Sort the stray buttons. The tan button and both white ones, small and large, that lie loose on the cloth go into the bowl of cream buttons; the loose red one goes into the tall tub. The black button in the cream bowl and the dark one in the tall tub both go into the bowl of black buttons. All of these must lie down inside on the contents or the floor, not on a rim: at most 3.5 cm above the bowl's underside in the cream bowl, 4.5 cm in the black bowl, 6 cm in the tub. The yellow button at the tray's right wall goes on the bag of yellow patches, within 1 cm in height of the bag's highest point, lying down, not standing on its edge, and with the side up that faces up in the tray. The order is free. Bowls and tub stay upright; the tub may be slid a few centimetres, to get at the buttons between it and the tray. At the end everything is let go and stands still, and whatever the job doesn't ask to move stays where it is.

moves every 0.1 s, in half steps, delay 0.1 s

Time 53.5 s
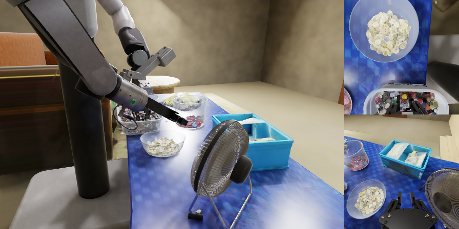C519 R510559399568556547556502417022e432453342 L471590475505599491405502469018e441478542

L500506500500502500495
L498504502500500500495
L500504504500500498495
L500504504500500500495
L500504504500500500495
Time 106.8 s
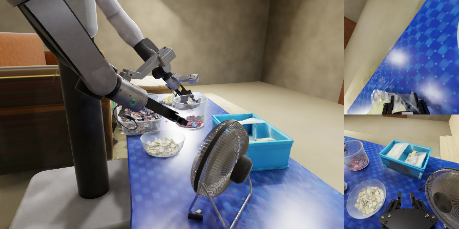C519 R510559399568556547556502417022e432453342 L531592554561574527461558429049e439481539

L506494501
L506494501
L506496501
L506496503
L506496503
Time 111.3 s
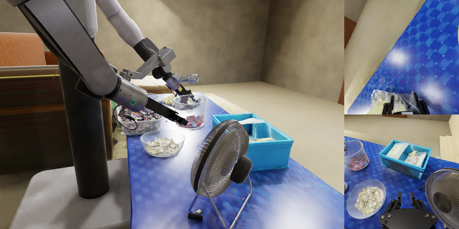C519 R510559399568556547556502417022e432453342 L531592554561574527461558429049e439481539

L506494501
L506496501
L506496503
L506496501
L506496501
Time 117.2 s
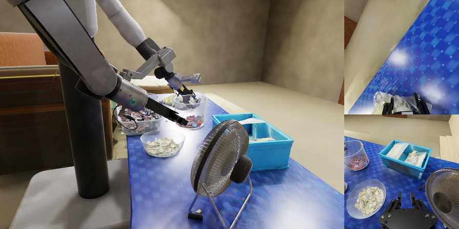C519 R510559399568556547556502417022e432453342 L534592557561574527461558429049e442481534

hold
L502502500
L500502500
L500502500
hold
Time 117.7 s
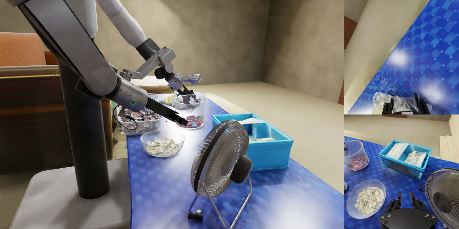C519 R510559399568556547556502417022e432453342 L534592557562574527461558429049e443481532

hold
hold
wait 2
L498502500
L498504500
L498504500
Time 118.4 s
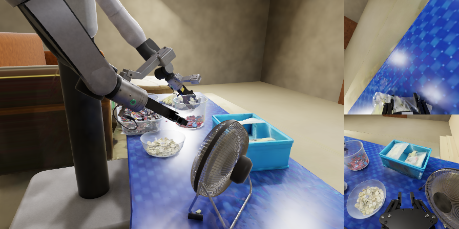C519 R510559399568556547556502417022e432453342 L534593557562574527461558429049e443481531

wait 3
L500500498
L498502498
hold
hold
L500502500
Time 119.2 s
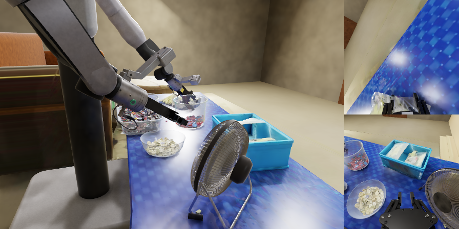C519 R510559399568556547556502417022e432453342 L534593556562574527461558429049e443482530

L498502500
L498502498
L498502502
hold
hold
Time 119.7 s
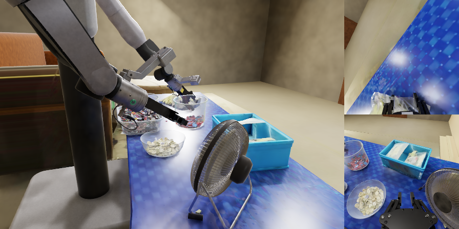C519 R510559399568556547556502417022e432453342 L534594556562574527461558429049e444482528

hold
hold
L498502500
L498504500
L498502500
L496502500e495500508
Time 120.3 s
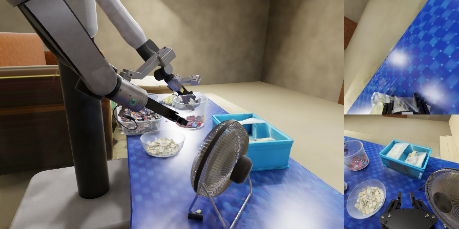C519 R510559399568556547556502417022e432453342 L534594556562574527461558429049e444482527

hold
hold
hold
hold
L498502500
hold
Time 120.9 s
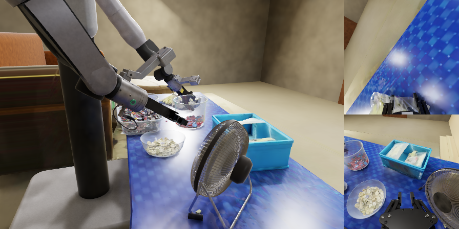C519 R510559399568556547556502417022e432453342 L534594556562574527461558429049e444482528

L500500498
hold
L500500496
L500500496
L500500496
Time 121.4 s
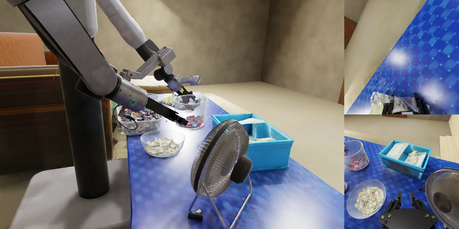C519 R510559399568556547556502417022e432453342 L534594556562574527461559429049e444482528

L500500496
hold
hold
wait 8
L498500500
L498500498
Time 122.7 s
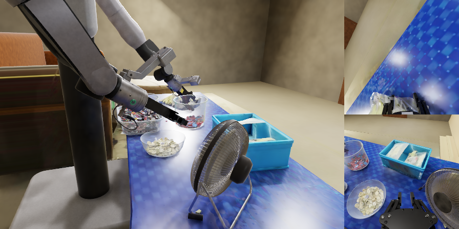C519 R510559399568556547556502417022e432453342 L534594555562574527461558429049e443482529

hold
L498502498
hold
L498500498
L496500498
L496502498
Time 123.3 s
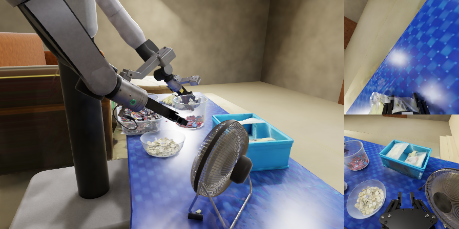C519 R510559399568556547556502417022e432453342 L533594555562574527461558429049e443482530

hold
L496502498
hold
hold
hold
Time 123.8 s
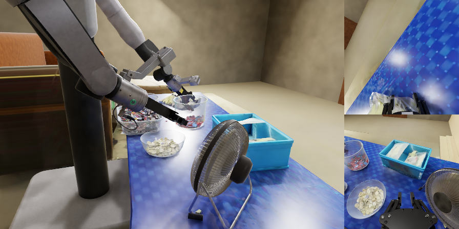C519 R510559399568556547556502417022e432453342 L533594554562574527461559429049e442482531

hold
L498498500
L498496500
L500494502
L500492502
L502492504
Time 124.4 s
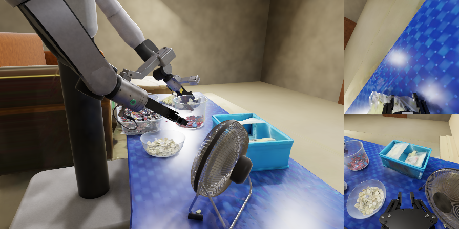C519 R510559399568556547556502417022e432453342 L532594554561574527461558429049e441482533

L504494504
L504496504
L504496504
L504496502
L504496504
L504496504
L504496504
L504496504
L504496504
L504496504
L504498502
hold
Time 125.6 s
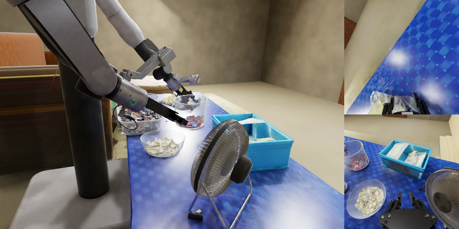C519 R510559399568556547556502417022e432453342 L532593554561574527461558429049e441482535

hold
hold
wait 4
L502500502
L503500506
L503500508
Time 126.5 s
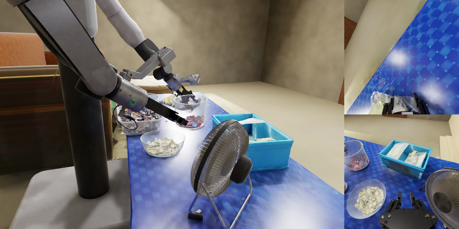C519 R510559399568556547556502417022e432453342 L533593555562574527461558429049e441482534

L503502508
L502502504
hold
hold
hold
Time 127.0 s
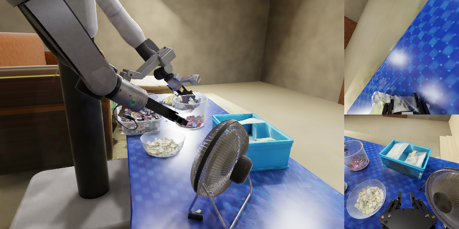C519 R510559399568556547556502417022e432453342 L533593556562574527461558429049e442482532

hold
L500502500
L500504500
L500504498
hold
L500504498
L500504498
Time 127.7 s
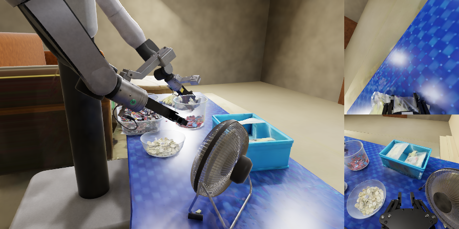C519 R510559399568556547556502417022e432453342 L534593556562574527461558429049e443482530

L498504498
L498504498
hold
L496502498
L496502498
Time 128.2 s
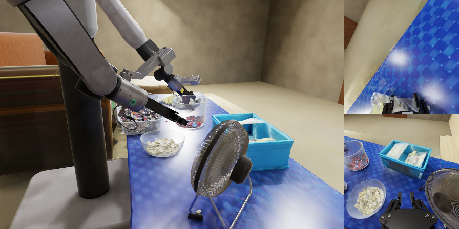C519 R510559399568556547556502417022e432453342 L534594556562574527462559429049e444482527

L496502498
L496504500
L496504502e501502492
L496504500
L496502500
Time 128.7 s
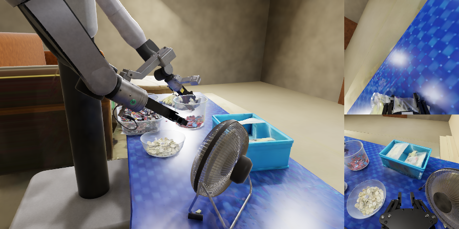C519 R510559399568556547556502417022e432453342 L534594556562574527461559429049e444482528

L496502500
L496504500
L496504500
L498502498
hold
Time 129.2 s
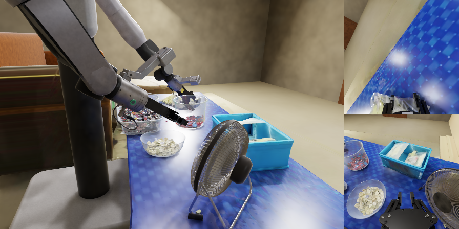C519 R510559399568556547556502417022e432453342 L534594555562574527461559429049e444482528

L496502502
L496502502
L498502502
hold
hold
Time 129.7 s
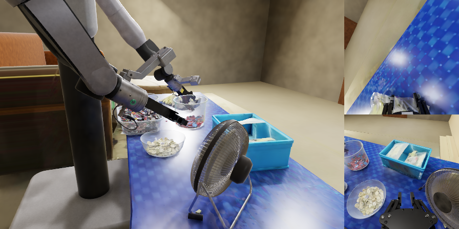C519 R510559399568556547556502417022e432453342 L534594555562574527461559429049e444482528

hold
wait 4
L498500500
L498500498
hold
L498502500
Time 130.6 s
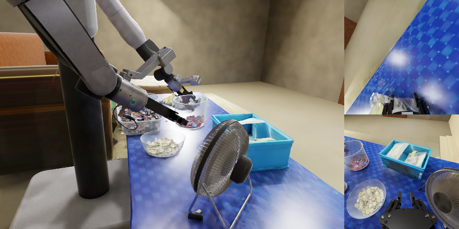C519 R510559399568556547556502417022e432453342 L534594555562574527461558429049e444482529

L496502500
L496500498
hold
L498500502
L498500500
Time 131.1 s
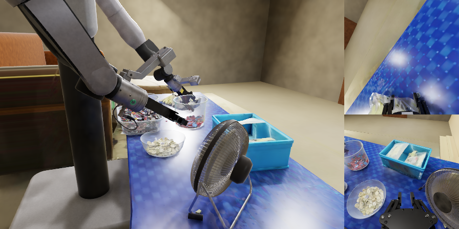C519 R510559399568556547556502417022e432453342 L533594554562574527461558429049e443482530

L496500500
L498502500
L498502500
L498500496
L498500496
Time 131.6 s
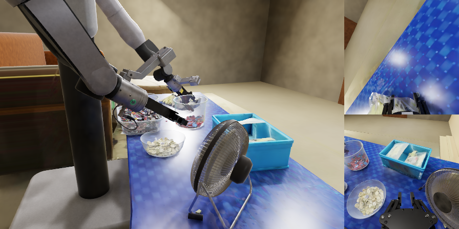C519 R510559399568556547556502417022e432453342 L533594554562574527461558429049e443482530

hold
L498500500
hold
L496500500
hold
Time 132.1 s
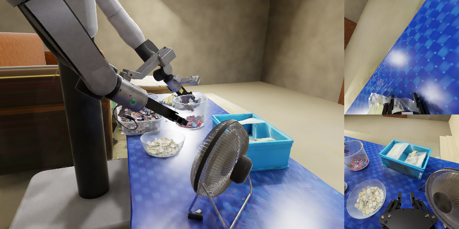C519 R510559399568556547556502417022e432453342 L533594553562574527461558429049e442482531

L498502500
L498500500
L498500496
hold
hold
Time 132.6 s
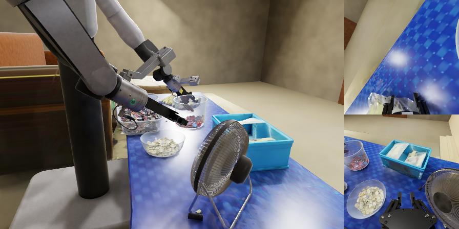C519 R510559399568556547556502417022e432453342 L533594552562574527461558429049e441482532

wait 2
L500496502
L500494502
L502492502
L502492500
L506494501
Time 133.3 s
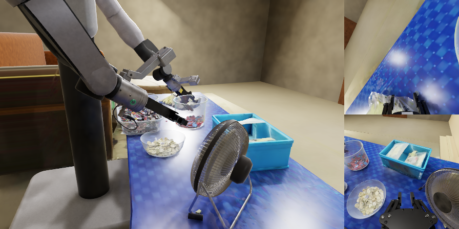C519 R510559399568556547556502417022e432453342 L532593552561574527461558429049e441482534

L510496499
L510498497
L511498495
L510498497
L510498497
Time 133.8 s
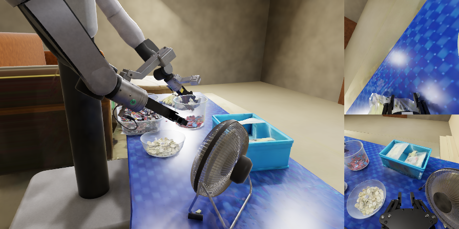C519 R510559399568556547556502417022e432453342 L533593552561574527461558429049e441482533

L508498499
L504498498
L504498500
hold
hold
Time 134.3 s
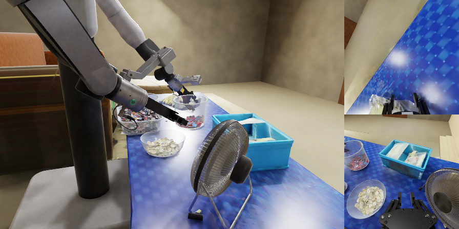C519 R510559399568556547556502417022e432453342 L534593552561574527461558429049e442482531

L504498498
L502498498
hold
hold
hold
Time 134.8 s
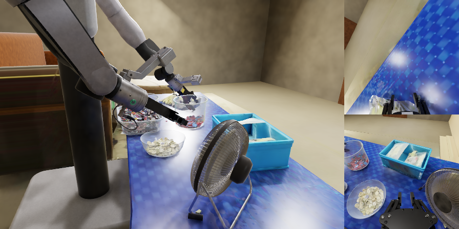C519 R510559399568556547556502417022e432453342 L535593552562574527461558428049e443482531

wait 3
L502502498
hold
L502502496
L502502496
L502504496
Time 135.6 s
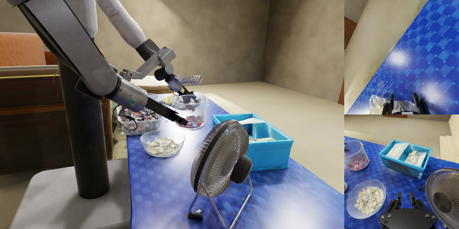C519 R510559399568556547556502417022e432453342 L535593552561574527461559429049e443482529

L503504494
L500504496
L500504496
L500502496
L498502496
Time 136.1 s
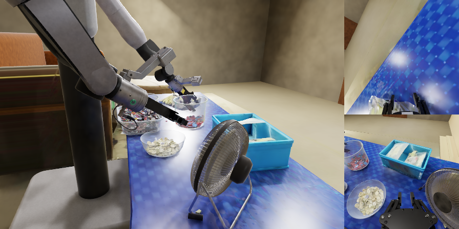C519 R510559399568556547556502417022e432453342 L535594552562574527462559429049e445482525

L498502496
L498502496
L498502496
L498502498
Le503500490
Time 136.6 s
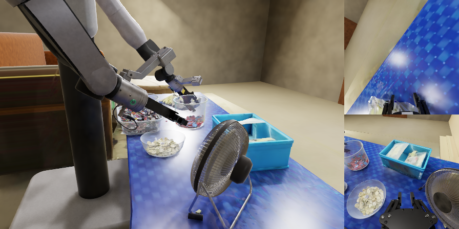C519 R510559399568556547556502417022e432453342 L535594551562574527461559429049e445482526

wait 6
L498502498
L498502496
L496502496
L497502494
L497502494
L497502494
L497502494
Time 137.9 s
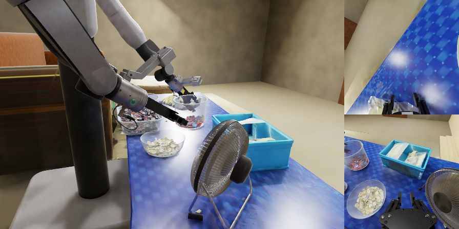C519 R510559399568556547556502417022e432453342 L535594551562574527461559429049e444482527

L497502494
L496502496
L496502496
L496502496
L497502494
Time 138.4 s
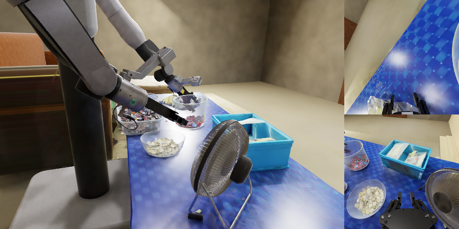C519 R510559399568556547556502417022e432453342 L534594550562574527461559429049e443482529

L497502494
L497502494
L497502494
L497502494
L496502496
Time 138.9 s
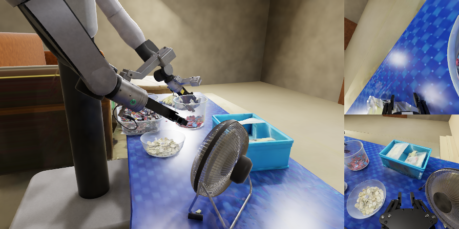C519 R510559399568556547556502417022e432453342 L534594549562574527461559429049e442482530

L496502496
L494502495
L495502493
L497502494
L496502496
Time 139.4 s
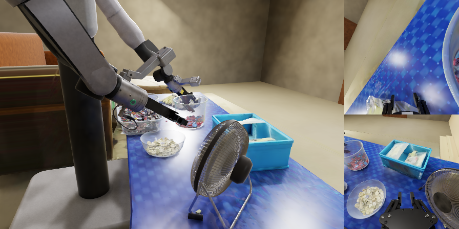C519 R510559399568556547556502417022e432453342 L533594549562574527461559429049e442483531

L496502496
L498502498
hold
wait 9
L498500498
L498500496
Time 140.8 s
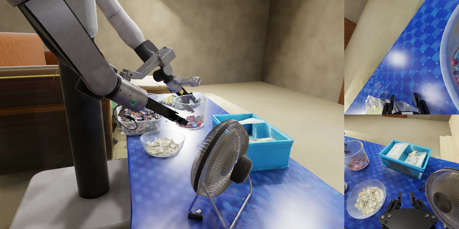C519 R510559399568556547556502417022e432453342 L533594548562574527461558429049e441483531

L498500496
L496502496
L497502494
L496500496
L496500496
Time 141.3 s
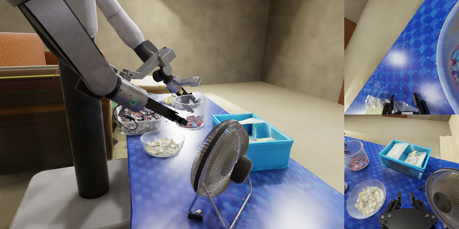C519 R510559399568556547556502417022e432453342 L533594548562574527461559429049e441483531

L496502496
L498500496
L498500496
L496500496
L496502496
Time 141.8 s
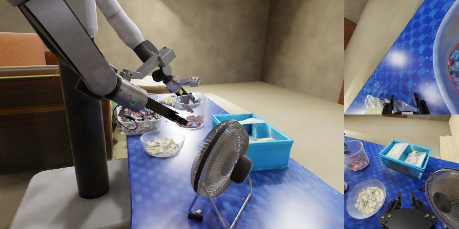C519 R510559399568556547556502417022e432453342 L532594547562574527461559429049e440483532

L498500496
L498500496
L496500496
L496502496
L498502496
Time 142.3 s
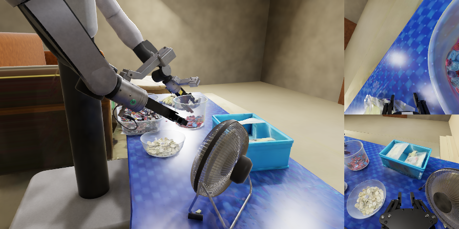C519 R510559399568556547556502417022e432453342 L532594546562574527461558429049e440483533

L496502496
L496500496
L497500494
L496502496
L496502496
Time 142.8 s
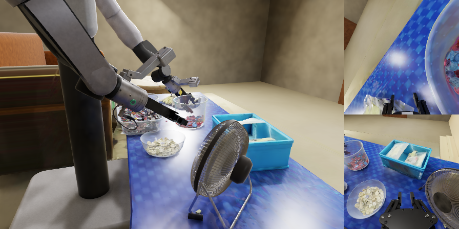C519 R510559399568556547556502417022e432453342 L531594545562574527461559429049e439483533

L496502496
hold
hold
hold
L498490500
L498482500
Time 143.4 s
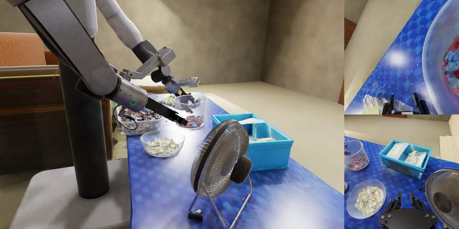C519 R510559399568556547556502417022e432453342 L531594545561574527461558429049e439483534

L502482500496496498500
L506484499494494497500
L504492498484486497470
L504496500476478496470
L502500498470470497481
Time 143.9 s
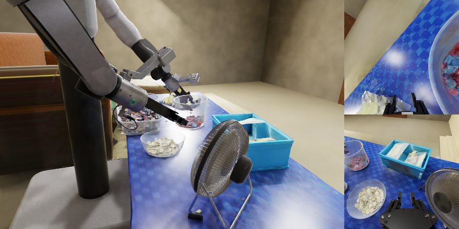C519 R510559399568556547556502417022e432453342 L530592544559576525467551421031e437483538

L503502494464466497500
L505502492462466495500
L505504492464466495500
L502504496468468495500
L502502496470470497500
